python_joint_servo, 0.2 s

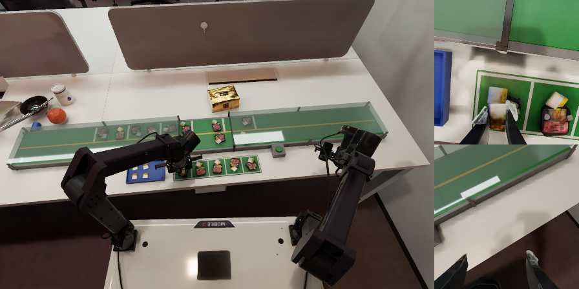R joints -35 51 48 -46 -7 -6, 225 -434 167, 57 -28 -77, -44 -90 0, 57. L joints -42 91 59 -45 -15 -52, 261 124 42, 27 5 -96, 20 -98 0, 19. Camera -166 0 866, 54 -2 -84, -3 -100 1
right.servo_j([-0.607, 0.883, 0.830, -0.802, -0.116, -0.106])
right.gripper.move(0.057)
left.servo_j([-0.731, 1.587, 1.025, -0.792, -0.264, -0.902])
left.gripper.move(0.019)

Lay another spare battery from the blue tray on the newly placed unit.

right.gripper.move(0.058)
left.servo_j([-0.832, 1.663, 1.118, -0.836, -0.301, -1.023])
left.gripper.move(0.000)
